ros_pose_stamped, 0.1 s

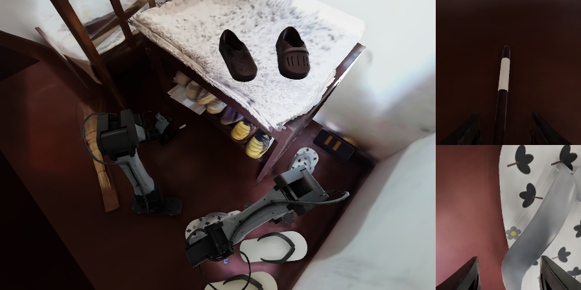R -114 -21 46, 5 6 -100, 93 36 7, 47. L 364 223 17, 57 -63 -52, -73 -68 1, 39. Camera -154 -14 871, 47 1 -88, 6 -100 2
right_pose: {position: {x: -0.1137, y: -0.0206, z: 0.0459}, orientation: {x: 0.564, y: 0.825, z: 0.038, w: 0.005}}
right_gripper: {position: 0.0466}
left_pose: {position: {x: 0.3642, y: 0.2229, z: 0.0167}, orientation: {x: 0.800, y: -0.347, z: 0.445, w: 0.202}}
left_gripper: {position: 0.0386}

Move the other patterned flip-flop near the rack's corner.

right_pose: {position: {x: -0.1062, y: -0.0314, z: 0.0270}, orientation: {x: 0.566, y: 0.823, z: 0.034, w: 0.034}}
right_gripper: {position: 0.0459}
left_pose: {position: {x: 0.3795, y: 0.2144, z: 0.0118}, orientation: {x: 0.791, y: -0.362, z: 0.449, w: 0.207}}
left_gripper: {position: 0.0384}
